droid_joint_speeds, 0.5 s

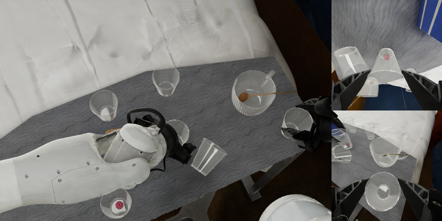R joints 30 55 -36 -112 22 19 59, 233 -431 54, 61 35 -71, 50 -87 0, 74. L joints 10 -72 15 -111 72 -31 -41, 322 -157 53, 29 -50 -82, 87 50 1, 74. Camera 51 -10 967, 34 -15 -93, -41 -91 0

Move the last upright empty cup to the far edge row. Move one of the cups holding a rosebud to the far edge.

[0.00, 0.00, 0.00, 0.00, 0.00, 0.00, 0.00, 0.18, 0.03, 0.01, -0.03, 0.00, 0.01, -0.02, -0.02, 0.17]
